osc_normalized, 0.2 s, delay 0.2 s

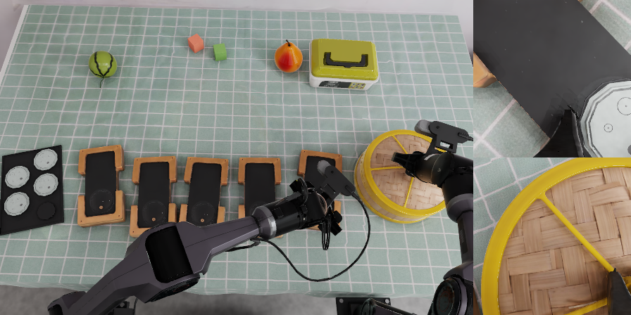R 326 -421 111, 45 -17 -88, -37 -93 -1, 18. L 252 -208 36, 27 -34 -90, -78 -62 0, 63. Camera 9 -4 872, 40 -1 -91, -1 -100 1

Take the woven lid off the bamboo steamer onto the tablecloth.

[0.000, 0.000, 0.000, 0.000, 0.000, 0.000, 1.00, 0.003, 0.000, 0.010, 0.000, 0.000, 0.000, -0.24]
